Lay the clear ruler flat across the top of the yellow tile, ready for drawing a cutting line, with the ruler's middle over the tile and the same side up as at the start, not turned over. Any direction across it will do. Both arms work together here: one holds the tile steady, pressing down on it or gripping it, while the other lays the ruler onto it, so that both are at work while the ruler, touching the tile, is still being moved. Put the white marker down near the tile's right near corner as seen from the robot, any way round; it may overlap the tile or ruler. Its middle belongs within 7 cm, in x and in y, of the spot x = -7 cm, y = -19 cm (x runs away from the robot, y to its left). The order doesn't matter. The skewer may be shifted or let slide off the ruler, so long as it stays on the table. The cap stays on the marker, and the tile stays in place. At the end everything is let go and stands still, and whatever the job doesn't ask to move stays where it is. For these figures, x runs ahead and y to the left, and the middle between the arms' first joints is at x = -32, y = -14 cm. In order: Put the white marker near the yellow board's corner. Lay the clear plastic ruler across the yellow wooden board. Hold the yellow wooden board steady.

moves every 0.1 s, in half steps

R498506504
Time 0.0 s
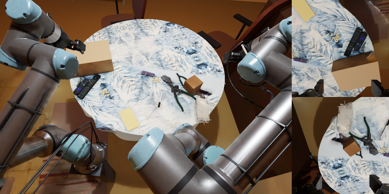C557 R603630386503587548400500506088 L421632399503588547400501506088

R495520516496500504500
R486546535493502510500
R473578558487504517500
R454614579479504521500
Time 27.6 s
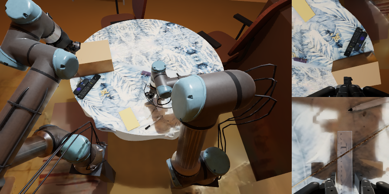C557 R521735400500600500409500458039 L421632399503588547400501506000

R500506498
R500504498
R500502498
hold
hold
hold
R500502498
R500502498
R500502498
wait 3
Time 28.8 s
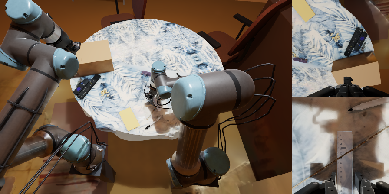C557 R521736400500600500409500458039 L421632399503588547400501506000

hold
hold
R500502500
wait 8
R500502500
hold
hold
hold
hold
hold
hold
R500500500
R500498500
R500498500500500500461
R500498500500500500461
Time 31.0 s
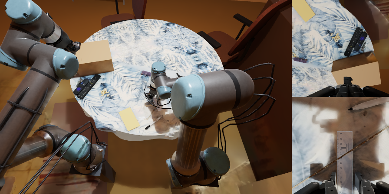C557 R521736400500600500409500458039 L421632399503588547400501506000

R500498500500500500461
hold
R500500500500500500470
R500494500500500500472
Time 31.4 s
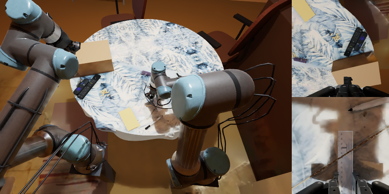C557 R521736400500600499409500458028 L421632399503588547400501506000

R500494500500500500472
R500494500500500500472
R500494502
R500496502
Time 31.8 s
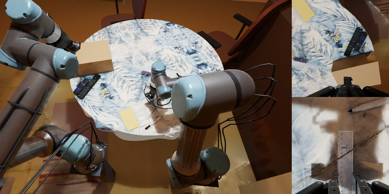C557 R522735400500600499409500458028 L421632399503588547400501506000

R500496504
R500496504
hold
hold
R498490502510500503490
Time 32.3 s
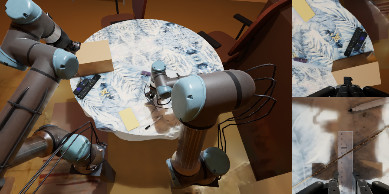C557 R521735400500600500409500458028 L421632399503588547400501506000

R498482504519500509490
R495476510527500513490
R493472514531500514490
R491472519533500516490
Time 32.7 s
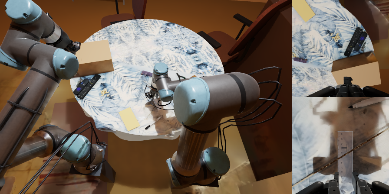C557 R521732402495599509409500458028 L421632399503588547400501506000

R489472521533500516490
R487472525531500514490
R487474527529500514490
R485474527525500513490
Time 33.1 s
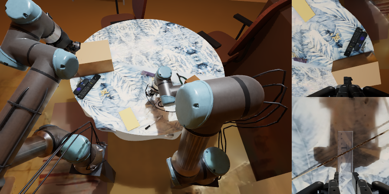C557 R519728405489597522409500458028 L421632399503588547400501506000

R486476529523500511490
R486474529520500509490
R486474529518500507490
R486472529512500505490
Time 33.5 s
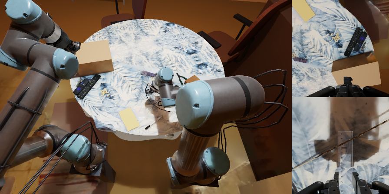C557 R518725409485594531409500458028 L421632399503588547400501506000

R486472529508500504490
R485470527
R485464527
R489474519
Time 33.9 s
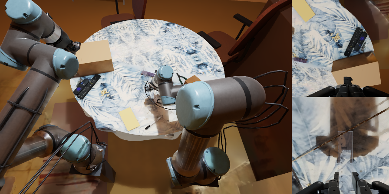C557 R516721412484593533409500458028 L421632399503588547400501506000

R493482510
R496490504
R498496502
hold
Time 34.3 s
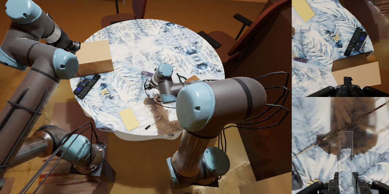C557 R516719413484593534409500457028 L421632399503588547400501506000

hold
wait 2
R496512500
R492524500
R492532502
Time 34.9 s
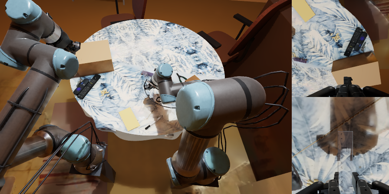C557 R515720413484593534409500457028 L421632399503588547400501506000

R484532505
R478530505
R474526507
R476518509
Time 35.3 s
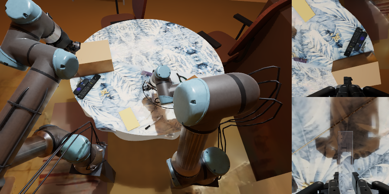C557 R513724414484593533409500457028 L421632399503588547400501506000

R476508509
R478502509
R478496509
R478494507
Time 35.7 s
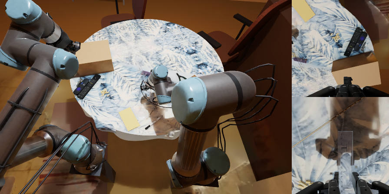C557 R510724415484593534409500457028 L421632399503588547400501506000

R480494507
R482494507
R476478509
R470464510
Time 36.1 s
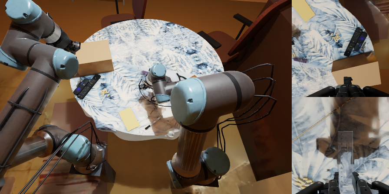C557 R508723416484593534409500457028 L421632399503588547400501506000

R474466509
R480472507
R488482505
R494490502
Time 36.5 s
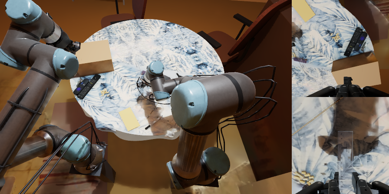C557 R505719417484593533409500457028 L421632399503588547400501506000

R498496500
hold
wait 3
R500502498500498500490
R496506492498490496490
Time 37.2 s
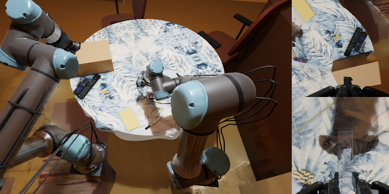C557 R504719417484593534410500457028 L421632399503588547400501506000

R491510482498478492490
R482516471495464486490
R474520457493450480490
R467524446493436474490
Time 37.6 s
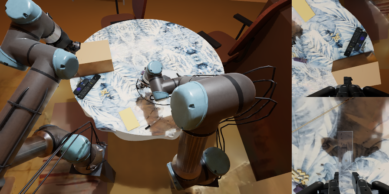C557 R503720414485594530416504446028 L421632399503588547400501506000

R463526436490424470490
R460530426490414468490
R460532418488406467490
R459532412486398467490
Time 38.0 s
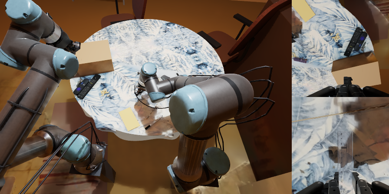C557 R498723406488597523436510424028 L421632399503588547400501506000

R461532410486394467490
R463530408484392469490
R467526408484394471490
R471524409483398475490
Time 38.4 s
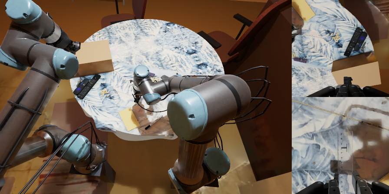C557 R493727394494599512482510402028 L421632399503588547400501506000

R475520415483404477490
R478518423483414481490
R482514433485426485490
R487512447487440487490
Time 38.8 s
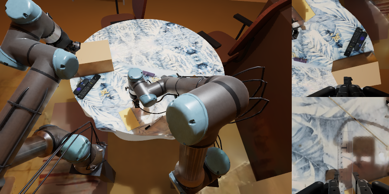C557 R491729385499600504516504401028 L421632399503588547400501506000

R492508460491456490490
R495506474494470494490
R497504486496482496490
R498502492498490498490
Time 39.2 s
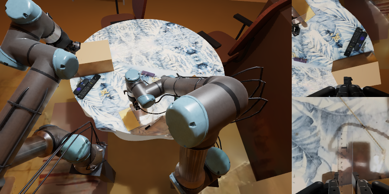C557 R490730381502600501534500406028 L421632399503588547400501506000

R498502496
hold
hold
hold
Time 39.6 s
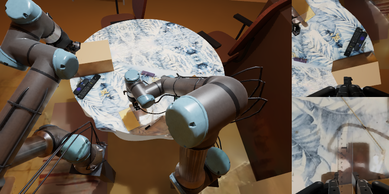C557 R490730380503600501535500407028 L421632399503588547400501506000

L506506500
L522520499498500498500
L548544497494500496500
L578574492492500496500
L609604484488500495500
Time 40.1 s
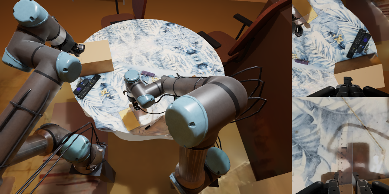C557 R490730380503600501535500406028 L426637398504589545400502506000

L635632471486500495500
L656658456484500495500
L667678437482500497500
L631642445486500499500
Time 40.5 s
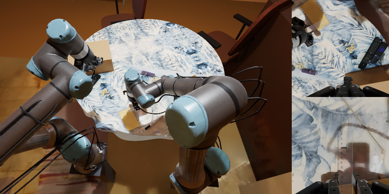C557 R490730380503600501535500406028 L444655394506592538400504506000

L631654431486500501500
L628664415488500503500
L631686397490500505500
L602650413492500504500
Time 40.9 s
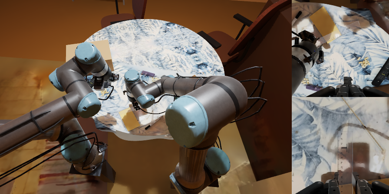C557 R489730380503600501535500406028 L460674385505594533400504505000

L595658403494502504500
L583662395498502506500
L576674386
L500500500500500500500
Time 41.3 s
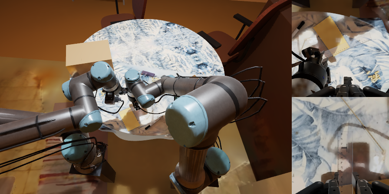C557 R490730381503600501535500406028 L468689376504595532400502506000

L500500500
R496500496 L487472519
R496498496 L489474517
R496498496 L492486508
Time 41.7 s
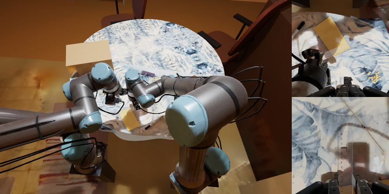C557 R490730381503600501535500406028 L468687376504595532400503506000

R496500496 L496492504
R498500498 L498496502
R498500498
hold
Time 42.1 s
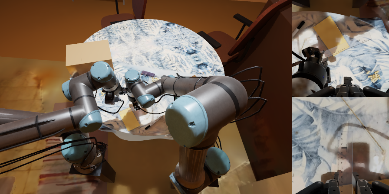C557 R490730380503600501535500406028 L467687377504595532400503506000

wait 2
L500512492
L497520486
L497530478
L495536474502500500500
L495530478
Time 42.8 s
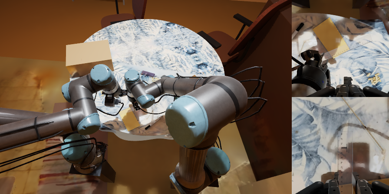C557 R489730380503600501535500406028 L467689375504595532400503506000

L495532478
L495534476
L495538474502502502500
L495540472
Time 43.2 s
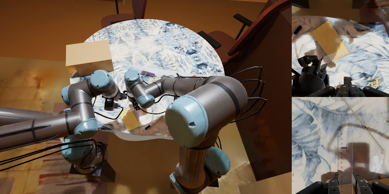C557 R490730380503600501535500406028 L466693372504595532400503506000

L495542472
L495542472
L497542472502500502500
L501542472
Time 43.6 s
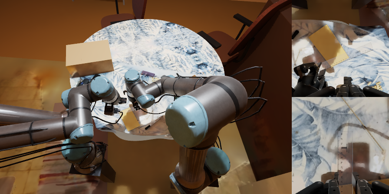C557 R490730380503600501535500406028 L466698369504594533400502506000

L503544474504500502500
L505544474
L507544474
L507544474
